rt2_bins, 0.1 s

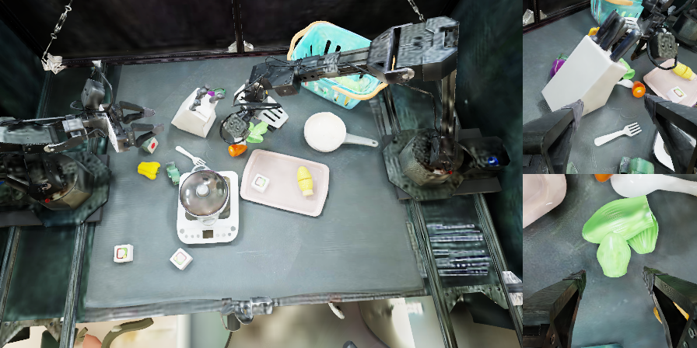R 161 -55 22, 5 -4 -100, 72 70 1, 58. L 116 216 144, 36 -87 -34, -83 -47 31, 62. Camera -300 -20 808, 36 -2 -93, -7 -100 -1

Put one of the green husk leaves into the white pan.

0 128 128 127 128 128 128 15 128 128 128 128 128 128 0
